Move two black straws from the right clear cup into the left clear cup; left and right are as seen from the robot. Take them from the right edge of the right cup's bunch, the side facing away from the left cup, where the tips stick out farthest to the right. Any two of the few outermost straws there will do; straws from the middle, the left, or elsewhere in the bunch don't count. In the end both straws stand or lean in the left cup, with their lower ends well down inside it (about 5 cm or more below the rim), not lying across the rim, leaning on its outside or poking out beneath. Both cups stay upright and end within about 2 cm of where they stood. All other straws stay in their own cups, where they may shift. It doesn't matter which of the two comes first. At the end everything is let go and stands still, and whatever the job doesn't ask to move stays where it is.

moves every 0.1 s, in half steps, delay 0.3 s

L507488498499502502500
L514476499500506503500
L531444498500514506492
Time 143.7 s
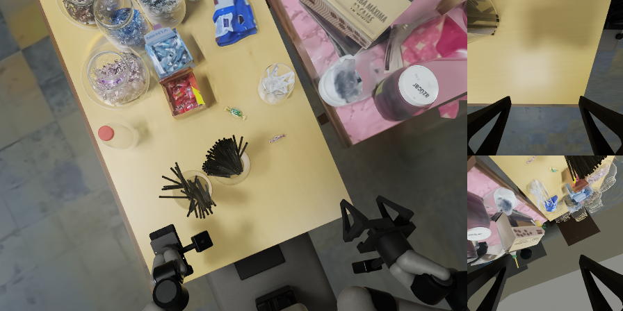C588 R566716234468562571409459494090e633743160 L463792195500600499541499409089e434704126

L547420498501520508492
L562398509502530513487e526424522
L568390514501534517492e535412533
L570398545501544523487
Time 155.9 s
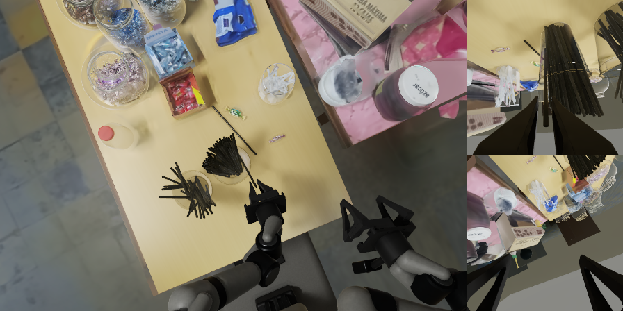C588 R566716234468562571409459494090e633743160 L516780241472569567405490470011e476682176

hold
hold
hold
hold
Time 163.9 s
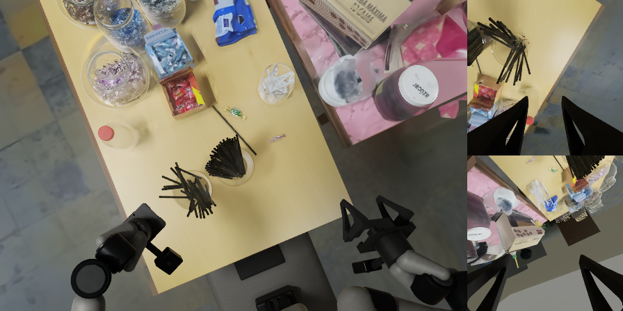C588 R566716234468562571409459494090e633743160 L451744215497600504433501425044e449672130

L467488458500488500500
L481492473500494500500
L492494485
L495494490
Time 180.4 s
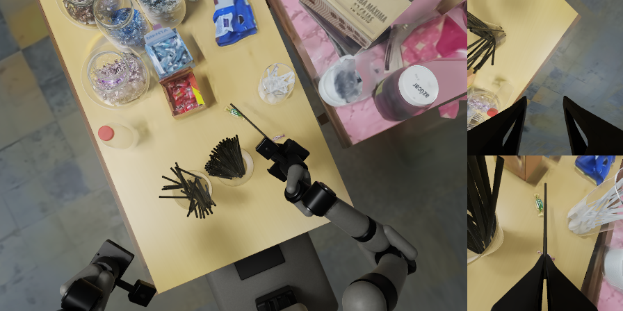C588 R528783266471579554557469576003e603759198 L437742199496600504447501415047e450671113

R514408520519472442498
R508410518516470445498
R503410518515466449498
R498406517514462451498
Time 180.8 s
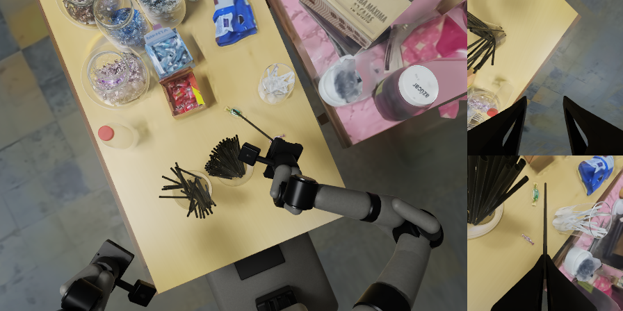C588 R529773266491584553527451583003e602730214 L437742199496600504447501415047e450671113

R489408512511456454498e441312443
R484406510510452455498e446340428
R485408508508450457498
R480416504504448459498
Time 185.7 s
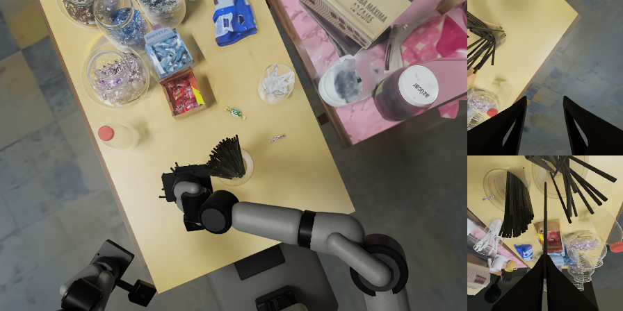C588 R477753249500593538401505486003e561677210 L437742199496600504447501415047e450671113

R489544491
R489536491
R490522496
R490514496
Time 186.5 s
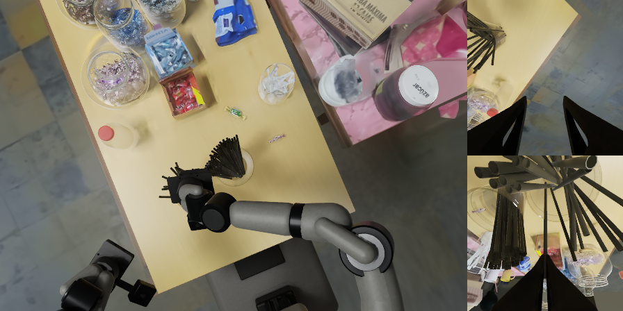C588 R478770247500593537401505485003e560686214 L437742199496600504447501415047e450671113

R493498499
R493498499
R494500500
R496500499
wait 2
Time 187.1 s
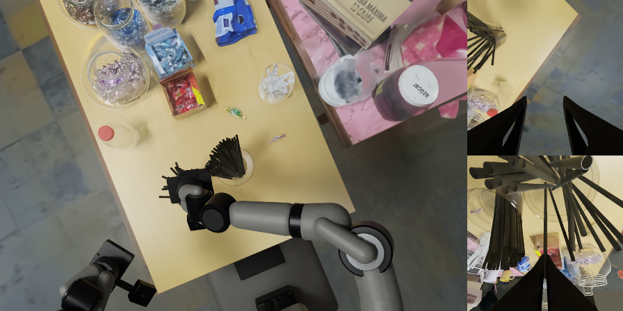C588 R477770247499593537401504485003e560686214 L437742199496600504447501415047e450671113

hold
R500498500500500500522
R500498500500500500522
R500492500500500500516
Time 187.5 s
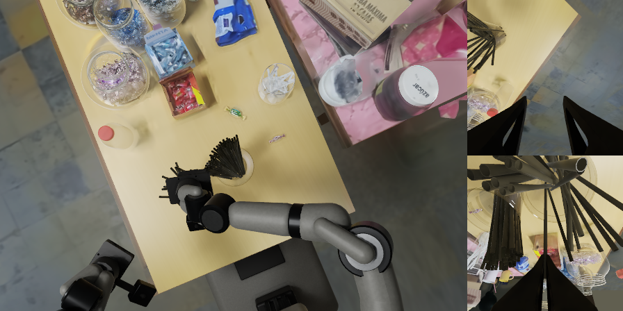C588 R476770246498593537401504485003e559686214 L437742199496600504447501415047e450671113

R501486498
R501472493
R502458489
R503428484
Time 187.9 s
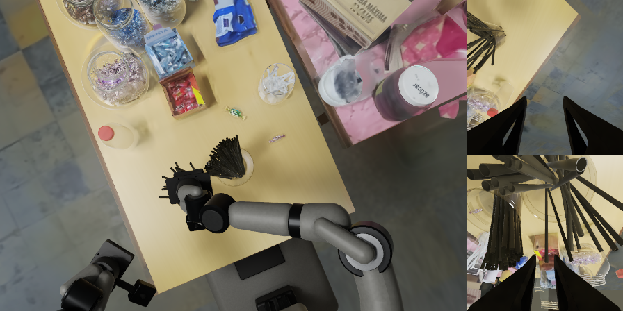C588 R476770246498593537401504485024e560686214 L437742199496600504447501415047e450671113

R504410480
R521400479501500498513e544460486
R541404477501500498513e561462485
R578432481500502497512
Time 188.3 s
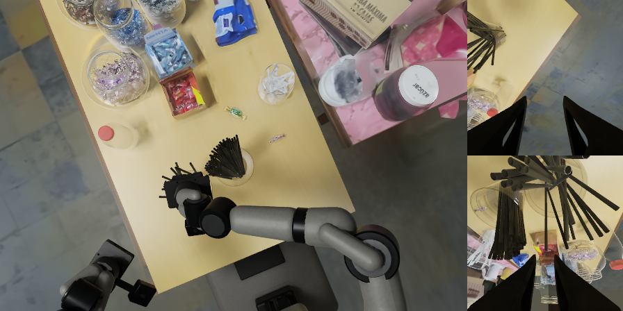C588 R476761244498593536401503485024e562681212 L437742199496600504447501415047e450671113

R603452486501502498506
R596466491501502498506
R578476493
R549482492e551494484
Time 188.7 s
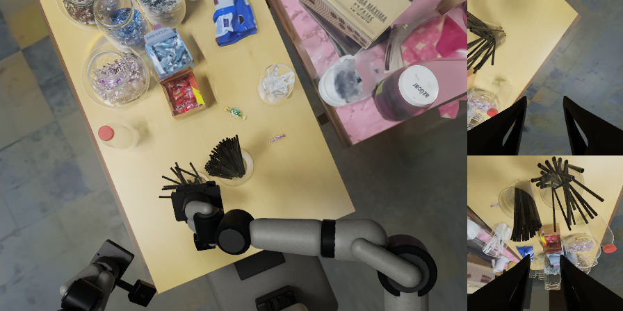C588 R488744238498593537401504485041e575673208 L437742199496600504447501415047e450671113

R532490491e536500492
R515494498
R510496501
R504498498
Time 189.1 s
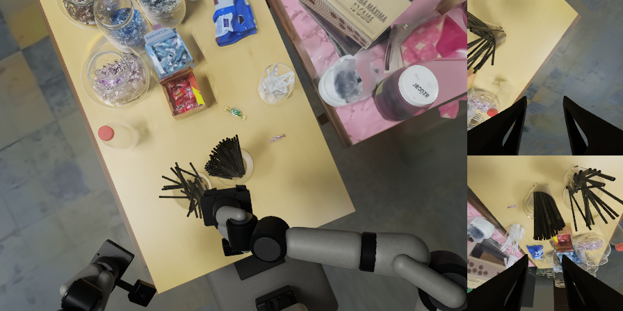C588 R499741237498593537401503486044e586670203 L437742199496600504447501415047e450671113

R504498498
R504498498
R504498498
R503498497
hold
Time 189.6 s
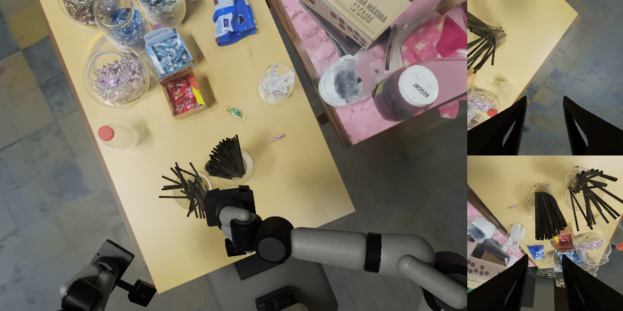C588 R500741237498593537401503486044e588670203 L437742199496600504447501415047e450671113

hold
hold
hold
hold
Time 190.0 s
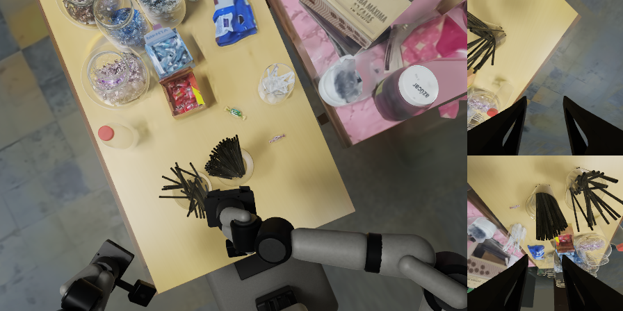C588 R500741237498593537401504486044e588670203 L437742199496600504447501415047e450671113

hold
hold
hold
hold
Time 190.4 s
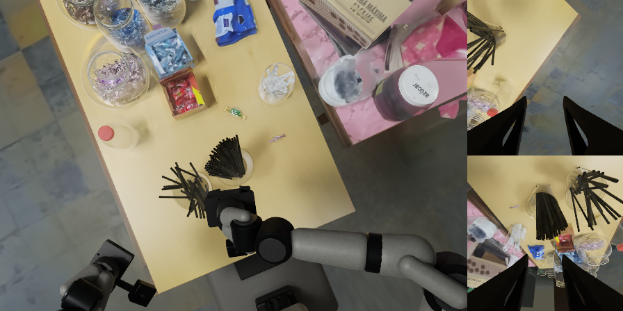C588 R500741237498593537401504486044e588670203 L437742199496600504447501415047e450671113

hold
hold
hold
hold
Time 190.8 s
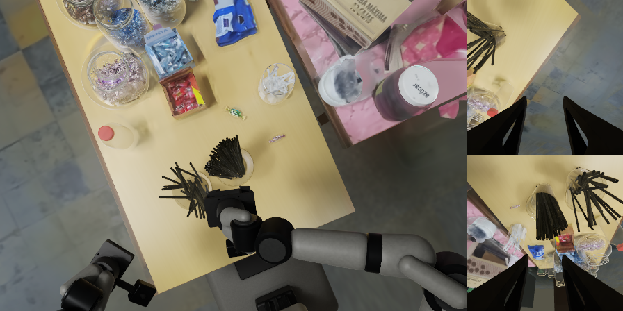C588 R500741237498593537401504486044e588670203 L437742199496600504447501415047e450671113

hold
hold
hold
hold
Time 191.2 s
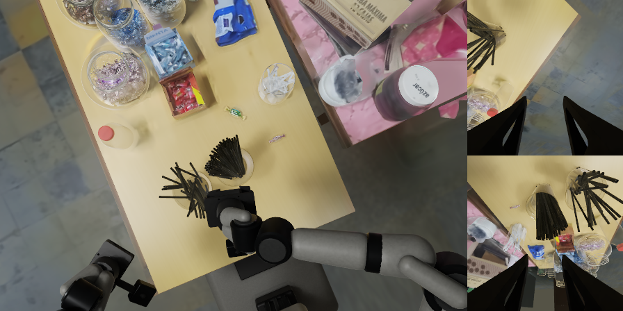C588 R500741237498593537401504486044e588670203 L437742199496600504447501415047e450671113

done
